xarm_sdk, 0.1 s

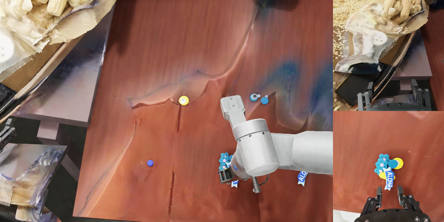R 300 -154 37, 0 0 -100, 4 -100 0, 30. L 464 314 201, 78 -23 -57, -29 -96 -1, 70. Camera 119 36 1151, 30 -6 -95, -19 -98 0
right.set_servo_cartesian([299.6, -154.2, 36.6, 180.0, -0.2, 2.0])
right.set_gripper_position(358)
left.set_servo_cartesian([463.5, 313.9, 200.8, -179.2, -54.9, -17.6])
left.set_gripper_position(850)

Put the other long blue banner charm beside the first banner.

right.set_servo_cartesian([297.7, -154.0, 21.6, 180.0, -0.1, 2.1])
right.set_gripper_position(370)
